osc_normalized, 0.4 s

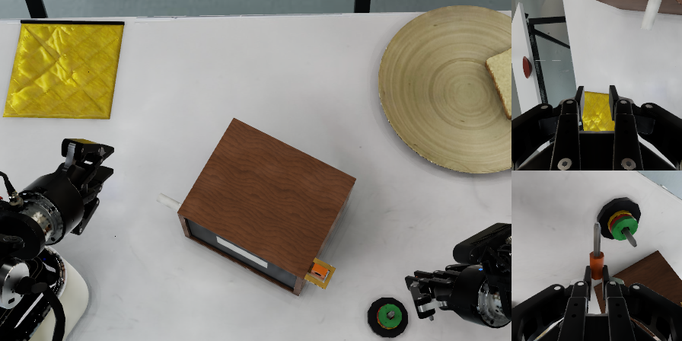R 312 -235 73, 32 43 -84, -44 86 27, 15. L 467 201 188, 67 -34 -66, -65 15 -74, 31. Camera 101 5 1175, 33 -1 -94, -3 -100 0

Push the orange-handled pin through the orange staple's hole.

[0.107, 0.132, 0.149, 0.279, 0.009, -0.251, 1.00, 0.050, 0.046, 0.042, -0.023, 0.003, 0.022, 0.27]
